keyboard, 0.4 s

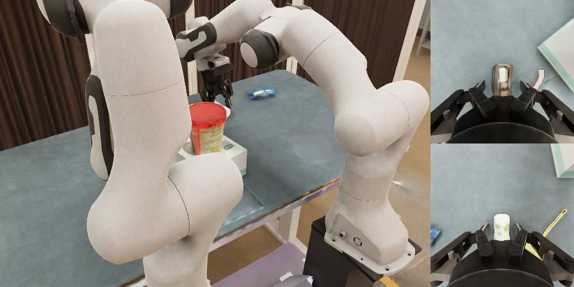R 21 738 1294, 27 91 -30, -77 1 -64, 61. L -228 737 855, 0 98 21, 100 0 2, 85. Camera 764, 0 57 82, 100 0 0

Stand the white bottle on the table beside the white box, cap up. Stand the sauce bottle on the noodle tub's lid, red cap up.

-
